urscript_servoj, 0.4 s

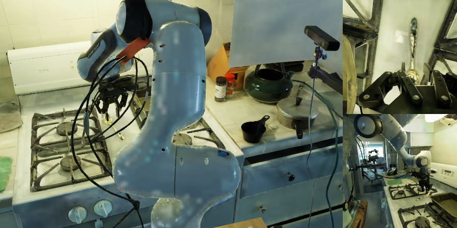R joints -19 32 28 -106 -22 134 6, 639 68 43, -1 0 -100, -27 96 0, 43. Camera -505 152 769, 81 -23 -54, -27 -96 0
servoj([-0.3322, 0.5653, 0.4817, -1.8426, -0.3886, 2.3304, 0.1009])
rq_move(135)

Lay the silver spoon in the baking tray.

servoj([-0.3064, 0.6185, 0.4472, -1.8578, -0.4290, 2.4040, 0.1326])
rq_move(178)
